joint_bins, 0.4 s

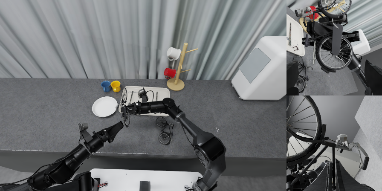R joints 35 102 -90 94 67 -29, 274 108 279, -13 99 4, 36 8 -93, 3. L joints -70 35 -50 55 38 -110, 167 129 303, 74 -66 -12, -29 -47 84, 96. Camera -82 6 804, 65 1 -76, 1 -100 0

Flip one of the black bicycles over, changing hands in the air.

128 128 128 128 128 128 0 190 152 130 67 61 177 241
